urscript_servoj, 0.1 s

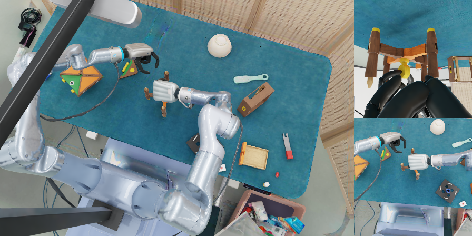R joints 83 -93 -22 -46 -114 64 -2, 422 8 118, 16 6 -98, -32 95 0, 15, tips -19 92 112, -40 105 142, -39 76 93, -50 75 74, -64 75 60. L joints -63 -82 -5 -56 109 32 -64, 489 90 145, -37 -71 -60, 89 -46 0, 32, tips 12 93 122, 34 117 149, 30 72 85, 43 78 70, 57 75 56. Camera 7 -193 1224, 28 10 -95, 34 -94 0
servoj([1.4470, -1.6234, -0.3757, -0.8059, -1.9866, 1.1167, -0.0329]) # right
rq_move(220) # right
set_thumb([-0.019, 0.092, 0.112]) # right
set_index([-0.040, 0.105, 0.142]) # right
set_middle([-0.039, 0.076, 0.093]) # right
set_ring([-0.050, 0.075, 0.074]) # right
set_little([-0.064, 0.075, 0.060]) # right
servoj([-1.1071, -1.4294, -0.0886, -0.9716, 1.8954, 0.5590, -1.1185]) # left
rq_move(179) # left
set_thumb([0.012, 0.093, 0.122]) # left
set_index([0.034, 0.117, 0.149]) # left
set_middle([0.030, 0.072, 0.085]) # left
set_ring([0.043, 0.078, 0.070]) # left
set_little([0.057, 0.075, 0.056]) # left

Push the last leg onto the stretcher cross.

rq_move(255) # right
servoj([-1.1685, -1.4795, -0.0689, -0.8826, 1.9093, 0.5318, -1.1622]) # left
rq_move(165) # left
set_thumb([0.011, 0.094, 0.121]) # left
set_ring([0.043, 0.079, 0.070]) # left
